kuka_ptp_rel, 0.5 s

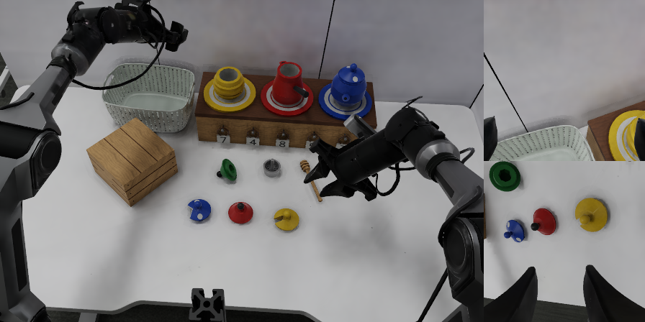R joints 8 91 -61 36 57 10, 309 -156 168, 12 53 -84, -32 -78 -54, 34. L joints -6 118 -114 -13 35 20, 589 178 286, 78 -27 -57, -35 -94 -4, 99. Camera -205 -59 891, 61 5 -79, 9 -100 0

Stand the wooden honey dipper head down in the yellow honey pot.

R: PTP_REL {A1 6.94, A2 13.47, A3 -7.51, A4 -24.24, A5 -8.64, A6 -7.89}
R: GRIP(32.1)
L: PTP_REL {A1 -0.02, A2 0.13, A3 -0.31, A4 0.32, A5 0.10, A6 -0.11}
L: GRIP(99.8)
